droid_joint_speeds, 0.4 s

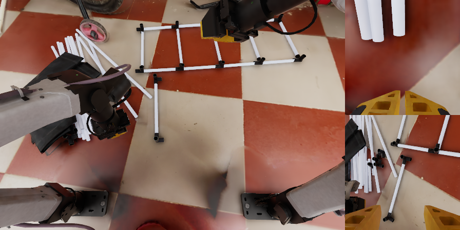R joints 20 108 118 -67 -25 12, 405 -92 282, 32 57 -76, 33 -82 -47, 41. L joints -28 92 59 -61 2 -54, 218 190 58, -8 2 -100, 44 -89 -6, 4. Camera 71 -4 558, 39 2 -92, 1 -100 -2

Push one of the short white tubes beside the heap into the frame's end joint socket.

[0.00, 0.00, 0.00, 0.00, 0.00, 0.00, 0.56, 0.05, -0.08, -0.19, 0.38, -0.28, 0.06, 0.80]
